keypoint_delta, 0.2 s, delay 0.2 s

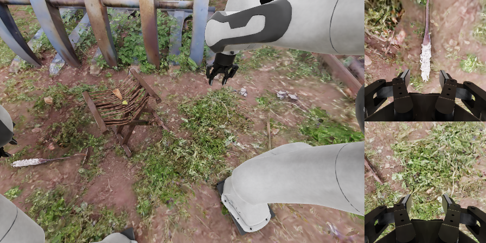R 162 471 532, -5 100 -4, 99 6 10, 51. L -774 622 268, -20 98 -3, 12 0 -99, 50. Camera 802, 0 83 55, 100 0 0

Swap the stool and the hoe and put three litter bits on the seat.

R565515477507500496499498491 L500500500501500495500500504
